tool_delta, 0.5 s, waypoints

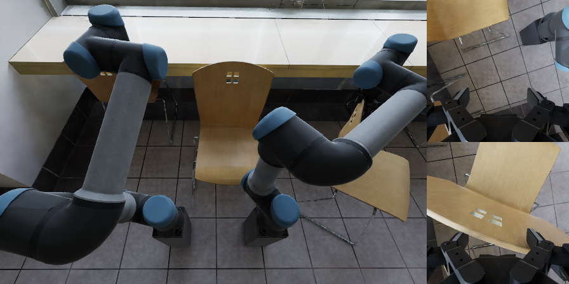R 637 591 565, 20 98 -4, -16 -1 -99, 85. L -270 516 531, 0 100 0, -33 0 -94, 84. Camera 684, 1 83 55, 100 -1 0

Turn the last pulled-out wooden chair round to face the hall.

R499504500500500500500 L500500500500500500501
